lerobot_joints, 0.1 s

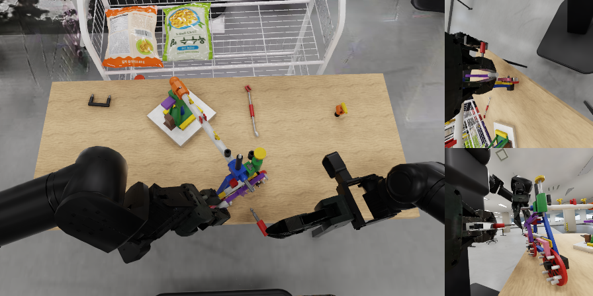R joints -41 -57 76 -85 -99 59 60, 260 -96 130, -25 97 -3, -5 -5 -100, 13. L joints -51 46 -66 -129 -79 -64 -38, 319 6 122, 22 -46 -86, 86 51 -5, 13. Camera 157 10 846, 38 -2 -92, -3 -100 0
{"right_j1.pos": -40.7, "right_j2.pos": -57.4, "right_j3.pos": 75.8, "right_j4.pos": -84.6, "right_j5.pos": -98.6, "right_j6.pos": 59.1, "right_j7.pos": 59.6, "right_grip.pos": 14, "left_j1.pos": -51.4, "left_j2.pos": 46.0, "left_j3.pos": -66.4, "left_j4.pos": -128.7, "left_j5.pos": -79.2, "left_j6.pos": -64.3, "left_j7.pos": -38.0, "left_grip.pos": 14}

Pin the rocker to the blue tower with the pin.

{"right_j1.pos": -40.7, "right_j2.pos": -57.4, "right_j3.pos": 75.8, "right_j4.pos": -84.6, "right_j5.pos": -98.6, "right_j6.pos": 59.1, "right_j7.pos": 59.6, "right_grip.pos": 0, "left_j1.pos": -51.4, "left_j2.pos": 46.4, "left_j3.pos": -66.3, "left_j4.pos": -128.5, "left_j5.pos": -79.9, "left_j6.pos": -64.4, "left_j7.pos": -37.1, "left_grip.pos": 0}
